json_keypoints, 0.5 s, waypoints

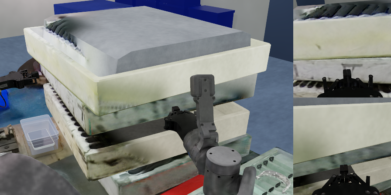R 562 -98 340, 72 69 0, 69 -72 -1, 0. L 537 355 353, 91 -41 5, -41 -91 0, 0. Camera -90 -397 703, 79 46 -42, 51 -86 1
{"right": {"points": [475.7, -181.7, 340.1, 555.2, -91.2, 340.2, 569.0, -105.6, 340.1]}, "left": {"points": [427.9, 404.6, 347.6, 533.0, 346.1, 353.3, 541.3, 364.3, 353.4]}}

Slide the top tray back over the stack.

{"right": {"points": [460.5, -185.5, 417.0, 535.9, -91.6, 416.7, 550.4, -105.4, 416.8]}, "left": {"points": [409.5, 351.2, 404.7, 516.6, 297.4, 416.7, 524.0, 316.0, 416.7]}}
